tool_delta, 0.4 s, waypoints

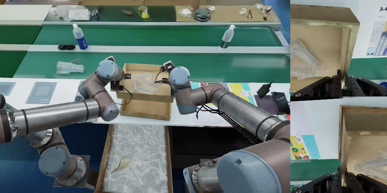R 143 794 604, 5 84 54, -99 0 10, 9. L -151 797 648, 5 84 54, -100 0 10, 9. Camera 1011, -2 84 54, 100 2 0

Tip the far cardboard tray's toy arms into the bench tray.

R532501485501509501492 L530501487501509501491
